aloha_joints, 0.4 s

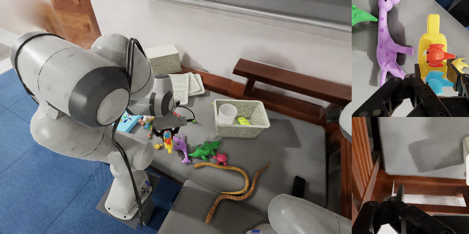R joints -5 -62 -6 -161 -4 126 -9, 347 -361 374, 46 -1 -89, -1 100 -1, 88. L joints 7 -21 -20 -173 -28 141 -23, 243 243 72, -19 -13 -97, -56 83 0, 42. Camera -200 5 859, 58 25 -77, 39 -92 0
[0.120, -0.372, -0.347, -3.024, -0.481, 2.460, -0.402, 0.48, -0.085, -1.088, -0.111, -2.811, -0.063, 2.206, -0.158, 1.00]

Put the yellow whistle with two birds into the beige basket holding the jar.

[0.114, -0.375, -0.349, -3.010, -0.474, 2.433, -0.415, 0.03, -0.085, -1.088, -0.111, -2.811, -0.063, 2.206, -0.158, 1.00]
